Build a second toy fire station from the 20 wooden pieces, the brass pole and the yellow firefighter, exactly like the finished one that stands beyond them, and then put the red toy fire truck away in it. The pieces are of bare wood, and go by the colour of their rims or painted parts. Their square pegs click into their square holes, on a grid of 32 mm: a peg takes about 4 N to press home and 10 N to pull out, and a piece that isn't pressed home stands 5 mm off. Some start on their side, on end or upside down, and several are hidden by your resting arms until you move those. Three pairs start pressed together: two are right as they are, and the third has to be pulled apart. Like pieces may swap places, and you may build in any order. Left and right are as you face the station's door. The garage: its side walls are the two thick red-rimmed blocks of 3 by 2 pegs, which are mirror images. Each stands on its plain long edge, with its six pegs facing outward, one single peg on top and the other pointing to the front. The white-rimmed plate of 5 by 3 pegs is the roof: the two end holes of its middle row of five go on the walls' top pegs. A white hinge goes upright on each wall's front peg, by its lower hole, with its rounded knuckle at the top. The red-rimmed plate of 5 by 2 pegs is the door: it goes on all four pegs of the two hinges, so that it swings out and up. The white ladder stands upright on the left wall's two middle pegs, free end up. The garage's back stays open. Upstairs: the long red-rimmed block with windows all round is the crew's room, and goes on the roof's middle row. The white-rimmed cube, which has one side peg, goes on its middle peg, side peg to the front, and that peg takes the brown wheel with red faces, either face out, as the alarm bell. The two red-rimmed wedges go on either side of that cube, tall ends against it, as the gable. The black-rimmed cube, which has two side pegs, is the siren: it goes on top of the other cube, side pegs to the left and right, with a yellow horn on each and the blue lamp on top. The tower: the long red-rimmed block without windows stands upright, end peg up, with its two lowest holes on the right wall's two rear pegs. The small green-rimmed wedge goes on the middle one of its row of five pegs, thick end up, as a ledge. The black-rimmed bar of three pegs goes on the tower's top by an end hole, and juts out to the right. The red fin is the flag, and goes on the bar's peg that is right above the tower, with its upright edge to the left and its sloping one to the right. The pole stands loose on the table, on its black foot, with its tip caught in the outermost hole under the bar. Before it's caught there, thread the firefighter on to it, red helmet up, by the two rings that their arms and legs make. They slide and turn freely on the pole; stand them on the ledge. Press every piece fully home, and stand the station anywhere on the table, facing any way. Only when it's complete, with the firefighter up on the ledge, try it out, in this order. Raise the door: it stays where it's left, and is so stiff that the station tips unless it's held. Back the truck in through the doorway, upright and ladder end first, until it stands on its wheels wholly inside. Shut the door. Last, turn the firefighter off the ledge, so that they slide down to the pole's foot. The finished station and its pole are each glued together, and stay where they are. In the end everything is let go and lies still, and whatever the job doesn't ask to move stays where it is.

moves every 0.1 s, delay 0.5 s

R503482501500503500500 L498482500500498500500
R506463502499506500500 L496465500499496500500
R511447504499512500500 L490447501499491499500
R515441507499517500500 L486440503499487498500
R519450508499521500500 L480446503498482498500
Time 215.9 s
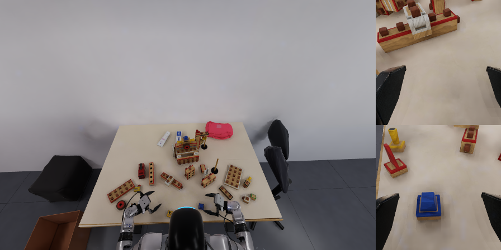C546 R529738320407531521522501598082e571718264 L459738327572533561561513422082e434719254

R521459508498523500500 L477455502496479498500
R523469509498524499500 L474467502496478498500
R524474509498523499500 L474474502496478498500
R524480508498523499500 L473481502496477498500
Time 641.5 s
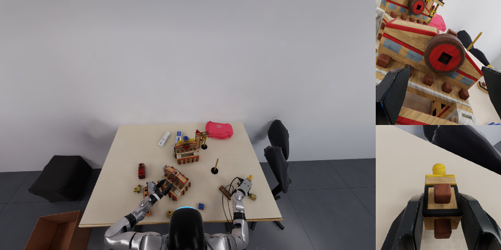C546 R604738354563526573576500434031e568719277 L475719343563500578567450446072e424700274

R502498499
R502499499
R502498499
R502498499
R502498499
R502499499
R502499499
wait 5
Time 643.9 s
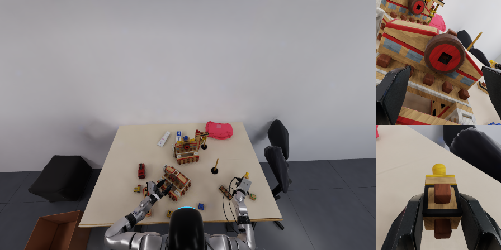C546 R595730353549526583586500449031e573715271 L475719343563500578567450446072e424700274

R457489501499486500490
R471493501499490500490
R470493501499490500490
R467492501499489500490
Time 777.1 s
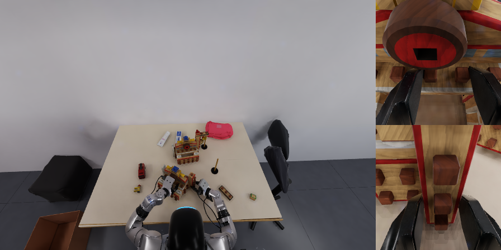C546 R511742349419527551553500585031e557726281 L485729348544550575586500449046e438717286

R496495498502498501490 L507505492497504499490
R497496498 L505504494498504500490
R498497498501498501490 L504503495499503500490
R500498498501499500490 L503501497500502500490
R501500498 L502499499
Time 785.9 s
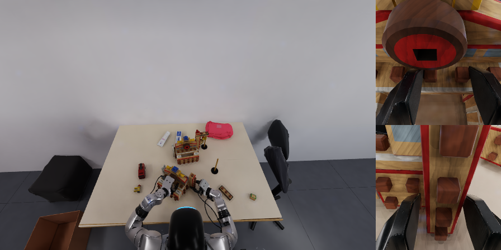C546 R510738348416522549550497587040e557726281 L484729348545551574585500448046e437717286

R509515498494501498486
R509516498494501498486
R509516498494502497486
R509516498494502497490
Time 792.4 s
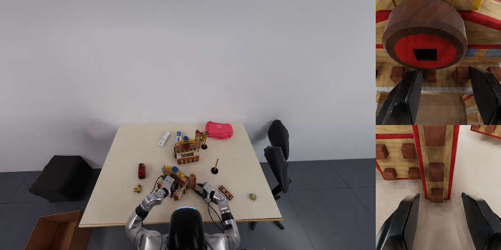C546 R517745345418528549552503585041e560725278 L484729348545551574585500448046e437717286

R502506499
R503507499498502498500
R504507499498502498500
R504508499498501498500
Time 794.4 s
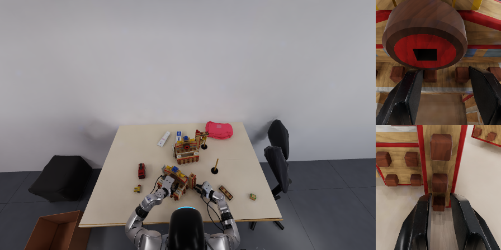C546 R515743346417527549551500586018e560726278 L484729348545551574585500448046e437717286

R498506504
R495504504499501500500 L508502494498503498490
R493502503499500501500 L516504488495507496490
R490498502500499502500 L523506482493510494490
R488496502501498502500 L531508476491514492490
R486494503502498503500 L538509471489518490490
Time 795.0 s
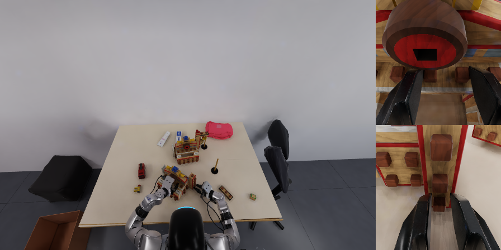C546 R515743346417527549551500586018e560726278 L484729348545551574585500448046e437717286

R483491503503497504500 L544511465487521489490
R485492501502497503500 L542510466488520489490
R486491501503497503500 L541510466488520490490
R491495499501498502500 L528507475492514493490
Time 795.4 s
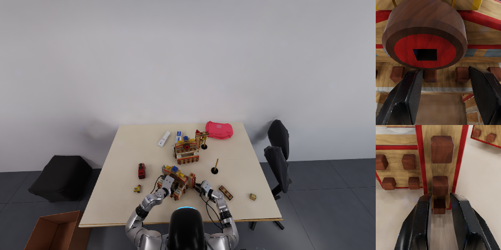C546 R514743347417527550551500586018e559726280 L484729348544551574586500449046e437717286

R495499498500499501500 L517504483495509496490
R495499498 L517504483495509496490
R498501497500499500500 L510503488497506498490
R500504497499500499500 L504501493499503500490
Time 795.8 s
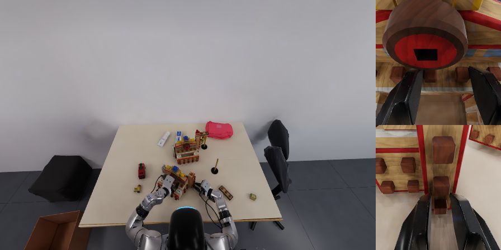C546 R514743348418526550552500585018e558726280 L485729348544551574586499449046e438717286

R501506496498500498500 L500500497500501501490
R502507496497500498500 L498500500501500501490
R506507494497500498500
R509506493
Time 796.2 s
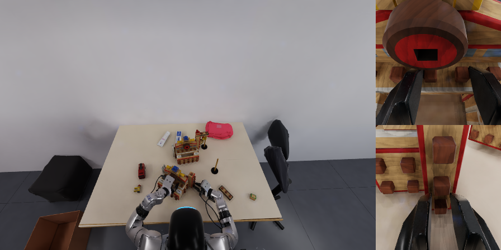C546 R514743348418526551553500585018e558726280 L485729348544551574586499449046e438717286

R511505494
R511503495
R510502495
R510502495
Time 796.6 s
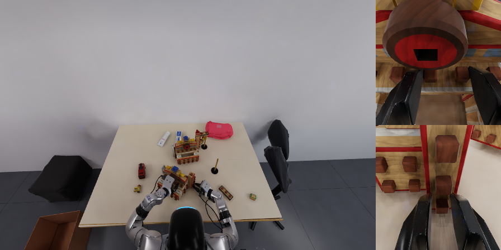C546 R513743348418527550552500585018e558726280 L484729348544551574586500449046e438717286

R510502496
R508502497
R506502499
R504503499
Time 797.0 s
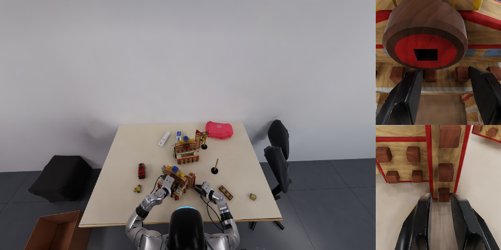C546 R516744345418529549551500586018e560726278 L484729348545550574586500449046e438717286

R504503500
R504503500
R504504499
R504504500
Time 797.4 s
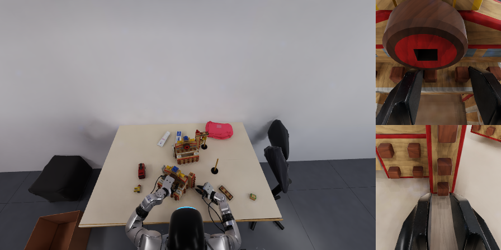C546 R518744344418528549551500586018e561725277 L484729348545550574586500448046e437717286

R504504500
R504504499
R504503499
R503503499
R504503500
R504504500
R504504499
R513500495500499494500
R522496491502496488500
R529494488503494482506
R531494488503493480506
R532495490504493479509
R532496491504493479507
R533496492505493479509
R534496492505493479506
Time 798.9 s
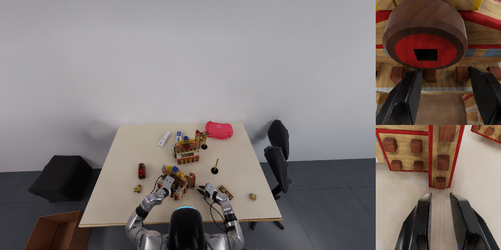C546 R522742343418534547548493588018e564723276 L484729348545550574586500448046e437717286

R534496493505493479509
R535496494505493478507
R536496494505494478510
R536497494505494478507
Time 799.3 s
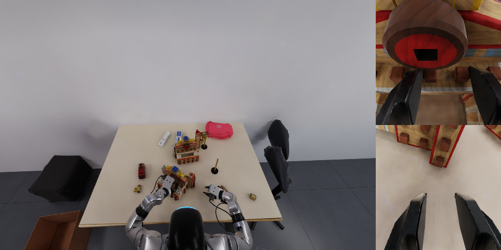C546 R531739339423550540534478591029e571716274 L484729348545550574586500448046e437717286

R537497494505494479509
R537496495506494479506
R538496495506494478509
R538495495506494478507
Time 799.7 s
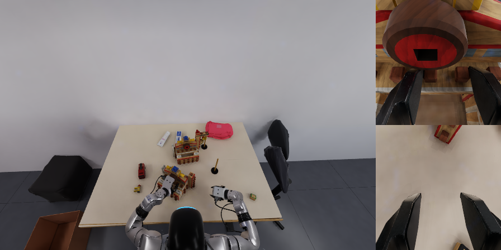C546 R540738336432563536518467592039e576710273 L484729348545550574586500448046e437717286

R538495495506494478500
R538495495506494478500
R539494496507494478500
R539493496507494478500
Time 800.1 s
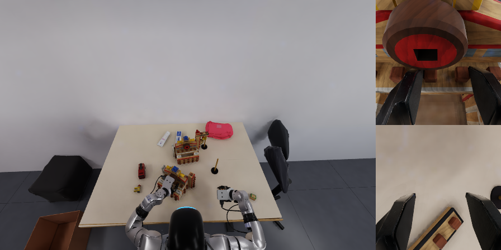C546 R552736333447577535496457590051e579703271 L484729348545550574586500448046e437717286

R539492496507493478500
R538492496507493478500
R538493497507494478500
R539493497507494477500
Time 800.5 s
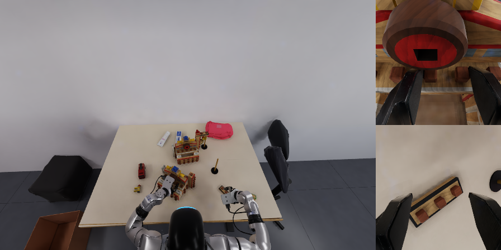C546 R561736331461585535478455586056e581698269 L484729348545550574586500448046e437717286

R539492498508494477500
R539493497508493477500
R538494497508493477500
R539495497507494477500
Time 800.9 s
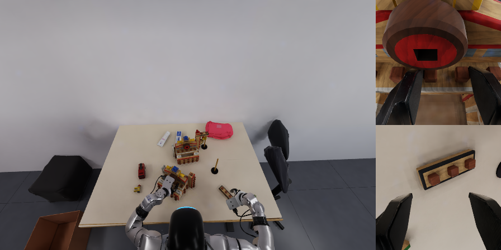C546 R573735328480590538455457578056e582693266 L484729348545550574586500448046e437717286

R538497497506494477500
R537498498506493477500
R536502498506493477500
R535504498506494478500
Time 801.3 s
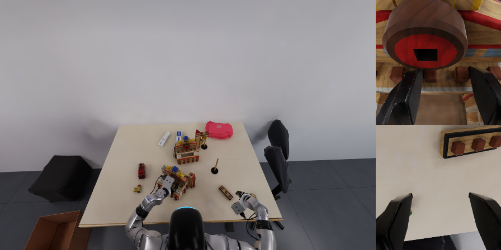C546 R583734326498589545437464569056e582692262 L484729348545550574586500448046e437717286

R527502499504496484500
R523502501504498486500
R520503502504498487500
R520505502503498488500
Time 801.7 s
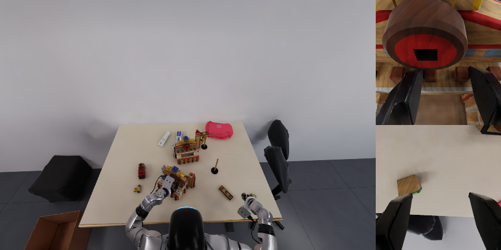C546 R592734325512585551424474560056e582694260 L484729348545550574586500448046e437717286

R517504501502499490500
R516505500502500492500
R514504501502500492500
R513504501502500493500
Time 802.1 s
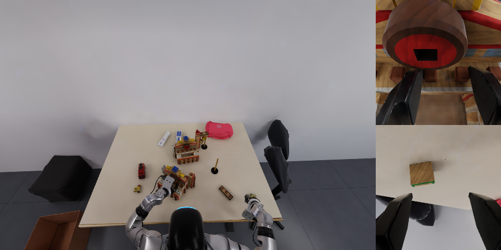C546 R600737326524578558415487552056e581696257 L484729348545550574586500448046e437717286

R513504501501500493500
R512503500501501494500
R511501499501501495500
R510499498501502496500
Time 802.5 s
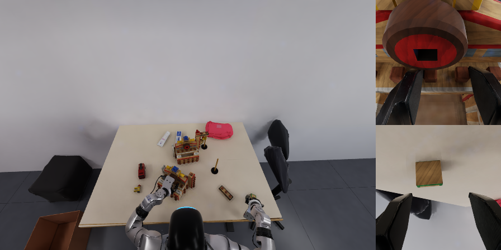C546 R602739327528574561413493548056e581698257 L484729348545550574586500448046e437717286

R509498498500502497500
R509498498500502498500
R509497498
R509497498500502498500
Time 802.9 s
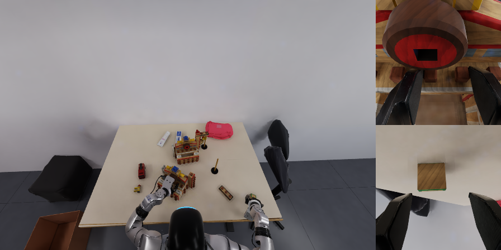C546 R604741328530572563411497546056e580699258 L484729348545550574586500448046e437717286

R508497498500502497500
R508497498500502497500
R508496498
R508497498
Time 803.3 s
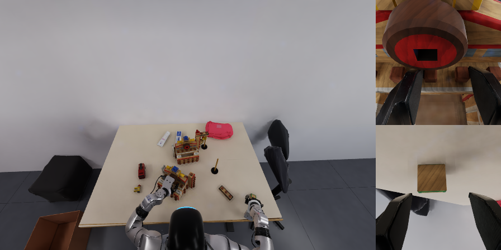C546 R604742328531571563411497546056e580699258 L484729348545550574586500448046e437717286

R508496498
R508497498
R508496498
R511501503
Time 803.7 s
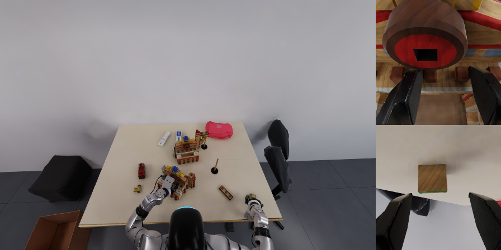C546 R604742328531571563411497546056e580699258 L484729348545550574586500448046e437717286

R514506508500500498500
R515505507
R516507502499501496500
R515506502499501497500
R515505503500501497500
R514504499499502497500e502493506
R513503499499502497500e502492505
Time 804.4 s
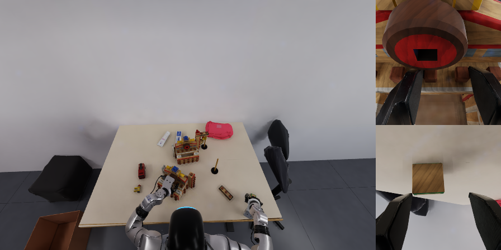C546 R604743331530571564411496545056e580700260 L484729348545550574586500448046e437717286

R511503501
R511502503
R513502500
R513502499500501497500
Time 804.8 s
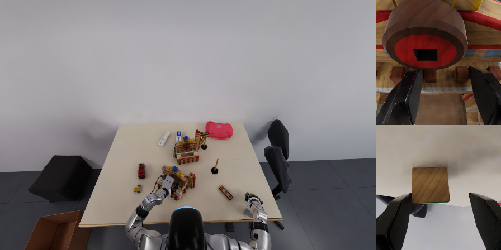C546 R606746333529571564410497544056e580701264 L484729348545550574586500448046e437717286

R512501498500501497500
R511499498500501497500
R509498497500502497500
R509497497500502497500
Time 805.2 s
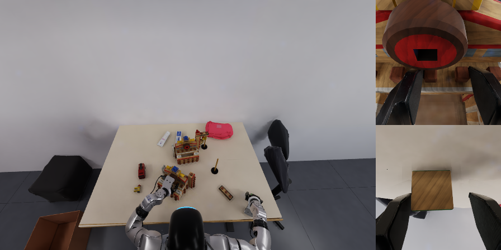C546 R607747335529571564410497544056e580700266 L484729348545550574586500448046e437717286

R509497497500502497500e502494499
R509497497501502497500
R509497497
R509495498501502498500
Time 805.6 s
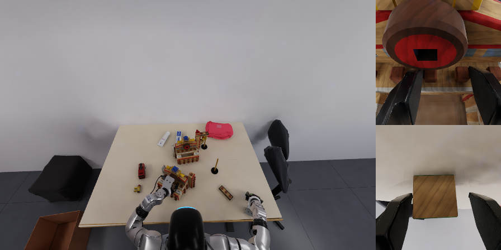C546 R608748335529571564410497543056e580701267 L484729348545550574586500448046e437717286

R509496497
R509495498
R510495498500502498500
R510495497500502498500
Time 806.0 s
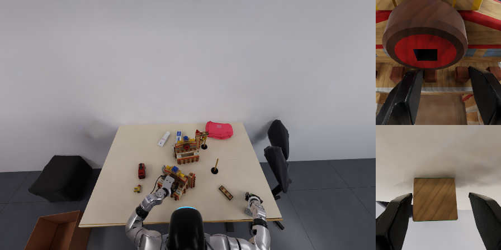C546 R608749335529571564410498543056e580700267 L484729348545550574586500448046e437717286

R510495497500502498500
R509495497501502498500
R512494496501502498500
R514493495501502497500
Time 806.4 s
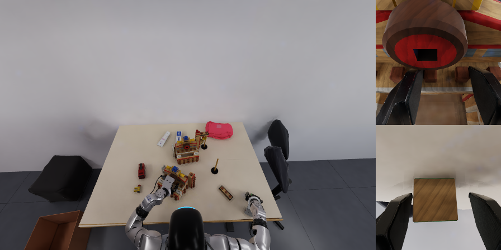C546 R608749335529571564410498543056e580700267 L484729348545550574586500448046e437717286

R514492497501502497500
R513493497501502497500
R512493498501502497460
R511494498501502497460
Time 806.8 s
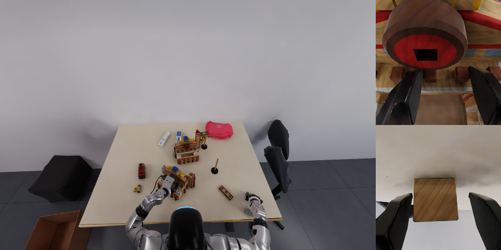C546 R608749335529572563410498543056e580700268 L484729348545550574586500448046e437717286

R511494498501502497460
R510494498501502497470
R510494498501502497470
R510494498501502497470
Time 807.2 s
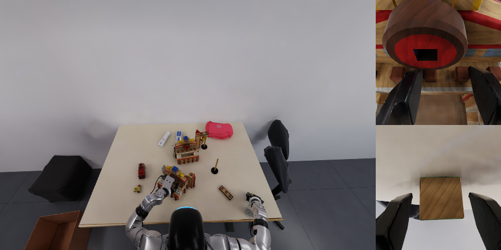C546 R609749334529572564410498543049e580700267 L484729348545550574586500448046e437717286

R510491498500502497490
R510488498500502497490
R510484497501502498490
R509482497
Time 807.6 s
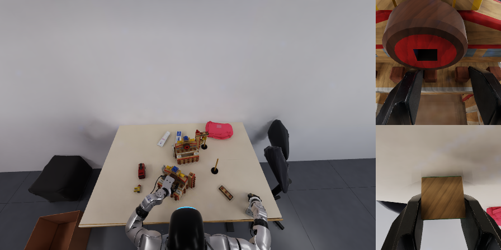C546 R609749334529571564410498543031e580699267 L484729348545550574586500448046e437717286

R508478498
R508475500e503480499
R508480500501502498490e502483500
R507490499
R507496498
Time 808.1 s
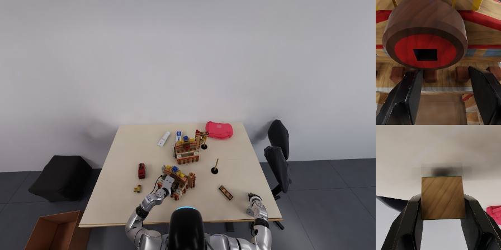C546 R609746334529572563410499543031e581698267 L484729348545550574586500448046e437717286

R509495498501502498490
R509494499501502497490
R509494499501502497490
R509494499501502497490
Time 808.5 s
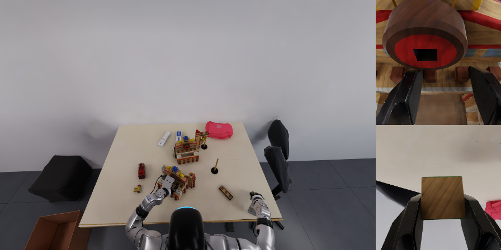C546 R610741334529572563410499543031e582693267 L484729348545550574586500448046e437717286

R509494499501502498490
R510494499501502498490
R510494499501502497490
R510494498501502497490
R509495498501502497490
R509494498501502497490
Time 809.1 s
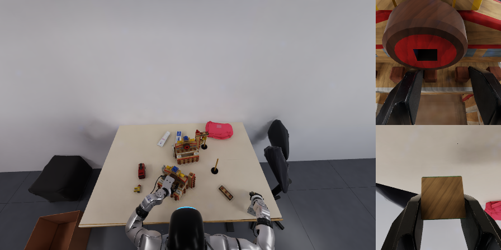C546 R609741334529572563410498543031e582693267 L484729348545550574586500448046e437717286

R509493500502502497490
R509493499501502498490
R510493500502502498490
R510493499501502498490
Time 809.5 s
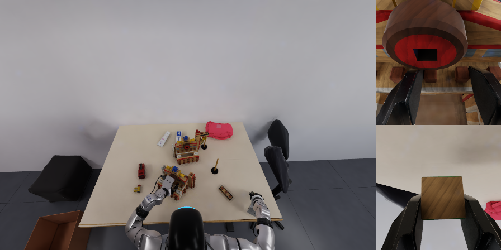C546 R609741334529572563410498544031e582693267 L484729348545550574586500448046e437717286

R510493499501502497490
R509494498501502497490
R509494499501502497490
R509493499501502498490
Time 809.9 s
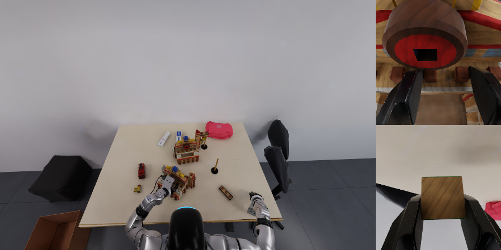C546 R609741334529572563410498543031e582693266 L484729348545550574586500448046e437717286

R510493500502502498490
R510494499501502498490
R510494499501502497490
R509495498501502497490
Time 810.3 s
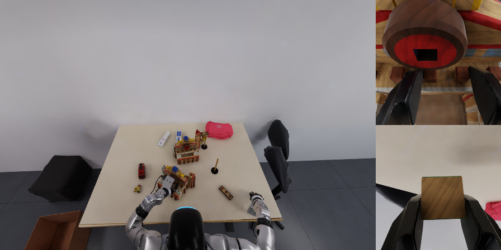C546 R609742334529572563410498543031e582693266 L484729348545550574586500448046e437717286

R509495498501502497490
R514482492500506503490
R518468487498510508490
R513464484497514514490
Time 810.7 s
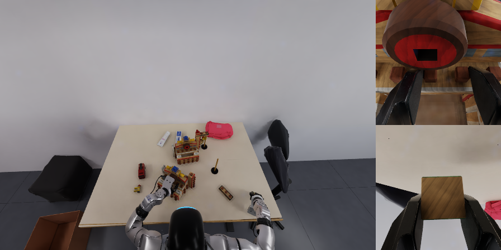C546 R609741334529572564410498543031e582693267 L484729348545550574586500448046e437717286

R504469487497515517490
R494475490498516518490
R490479492497516518490
R483484495497515518490
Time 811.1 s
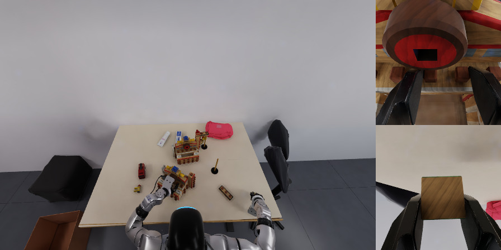C546 R610741333529572563410498544031e582692266 L484729348545550574586500448046e437717286

R480485497497515518490
R477490497496516518490
R475490499497516518490
R472492502497516518490
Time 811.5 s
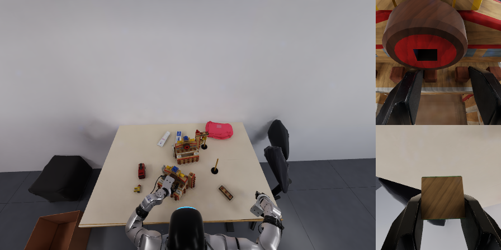C546 R610731327523582552422484560031e582684267 L484729348545550574586500448046e437717286

R471493503497517518490
R469495503496517519490
R469495503497517519490
R468497503496517519490
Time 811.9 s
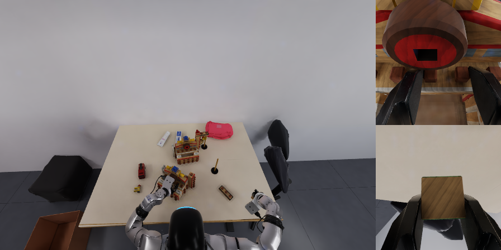C546 R602728325512590542437474574031e581682267 L484729348545550574586500448046e437717286

R468497504496518519490
R467498504495518518490
R467499504495517518490
R467500505495517518490
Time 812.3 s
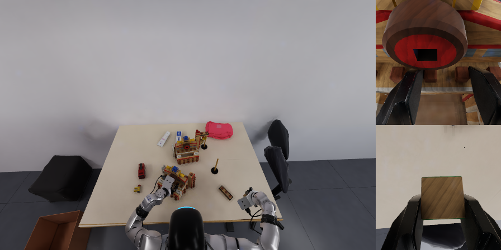C546 R591727326501593537454468583031e581683266 L484729348545550574586500448046e437717286

R467500505494518518490
R466501506494518518490
R466503506493518518490e499497510
R466506506493518518490e501511511
